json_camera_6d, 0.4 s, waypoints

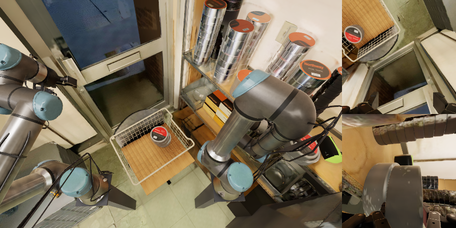R 616 141 861, 90 43 8, 28 -44 -85, 56. L -481 -129 773, -3 10 99, -100 1 -3, 88. Camera 889, 0 -54 -84
{"right": {"position": [0.616, 0.141, 0.861], "rotation": [0.330, -0.791, 0.516, 0.282, -0.439, -0.853], "gripper": 0.056}, "left": {"position": [-0.481, -0.129, 0.773], "rotation": [0.014, 0.995, -0.097, -0.999, 0.011, -0.031], "gripper": 0.088}}

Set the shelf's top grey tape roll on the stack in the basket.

{"right": {"position": [0.587, 0.104, 0.813], "rotation": [0.319, -0.795, 0.516, 0.300, -0.432, -0.850], "gripper": 0.012}, "left": {"position": [-0.481, -0.129, 0.773], "rotation": [0.014, 0.995, -0.097, -0.999, 0.011, -0.031], "gripper": 0.088}}
